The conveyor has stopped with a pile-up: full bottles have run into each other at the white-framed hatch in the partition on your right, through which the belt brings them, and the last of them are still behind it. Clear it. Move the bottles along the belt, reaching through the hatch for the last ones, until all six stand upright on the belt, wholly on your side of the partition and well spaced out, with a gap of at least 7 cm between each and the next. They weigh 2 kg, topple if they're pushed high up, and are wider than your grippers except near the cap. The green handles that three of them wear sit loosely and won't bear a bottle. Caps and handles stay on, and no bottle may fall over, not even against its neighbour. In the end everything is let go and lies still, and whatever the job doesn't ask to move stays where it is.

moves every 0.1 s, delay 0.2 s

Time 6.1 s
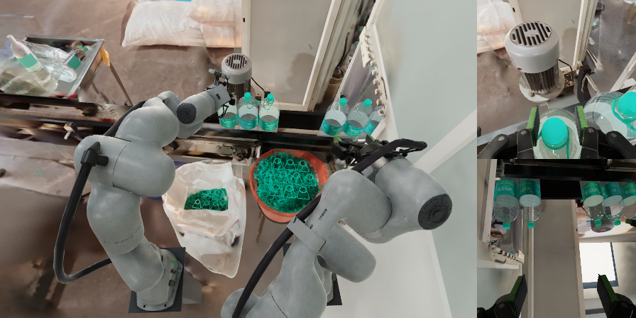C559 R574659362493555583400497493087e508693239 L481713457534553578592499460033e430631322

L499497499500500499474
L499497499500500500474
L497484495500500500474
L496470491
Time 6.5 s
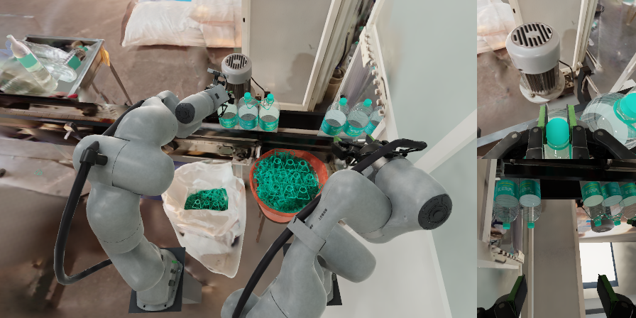C559 R574659362493555583400497493087e508693239 L480713458535553578592498460027e430631322

L496470491
L496470492
L497470494
L497470495
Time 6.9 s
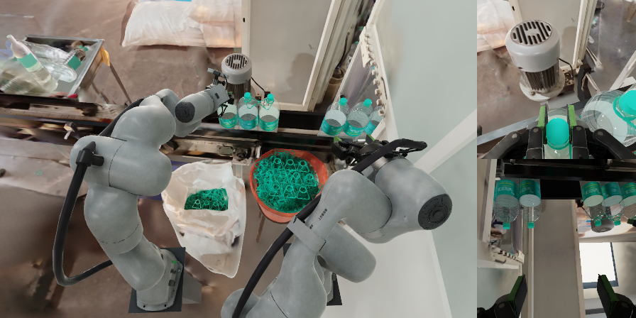C559 R574659362493555583400497493087e508693239 L480713457534555576592499460027e428631322

L497470495502499498490
L497470495502499498490
L497470495502499498490
L498470495503500497490
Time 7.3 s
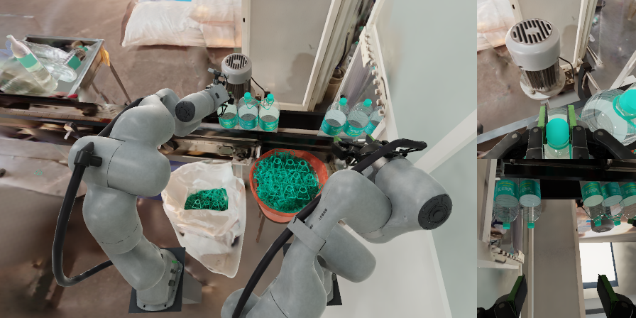C559 R574659362493555583400497493087e508693239 L480713457533556576592499460027e428630321

L499470496504501497490
L501471498504501497490
L501472499504501497490
L502472500504501497490
